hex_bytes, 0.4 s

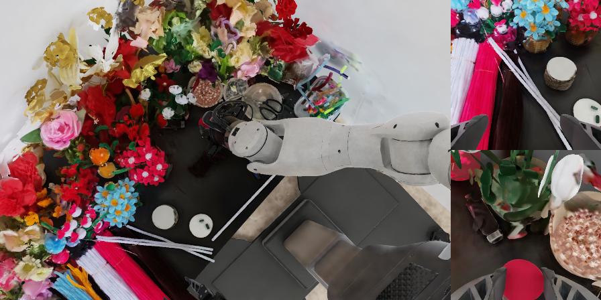R -47 1216 156, -52 80 32, 52 0 85, 28. L -104 1105 -239, -48 72 51, 73 0 68, 61. Camera 1269, 0 100 7, 100 0 0

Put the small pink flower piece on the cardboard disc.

8088047ED800800800FFF8008008008008008003F6
